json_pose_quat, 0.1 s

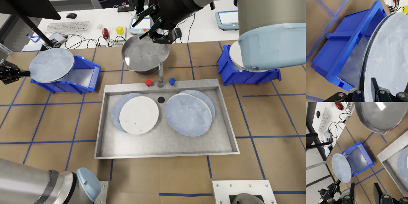R 546 32 466, 36 64 -68, -50 -48 -72, 31. L 646 687 194, 43 -55 -72, 44 -57 70, 14. Camera 227 -10 687, 41 4 -91, -2 -100 -6
{"right": {"position": [0.546, 0.032, 0.466], "rotation": [0.397, -0.859, 0.317, -0.061], "gripper": 0.031}, "left": {"position": [0.646, 0.687, 0.194], "rotation": [0.354, 0.877, 0.299, 0.124], "gripper": 0.014}}

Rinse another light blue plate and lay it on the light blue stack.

{"right": {"position": [0.546, 0.031, 0.466]}, "left": {"position": [0.636, 0.700, 0.202], "rotation": [0.353, 0.878, 0.299, 0.125], "gripper": 0.016}}
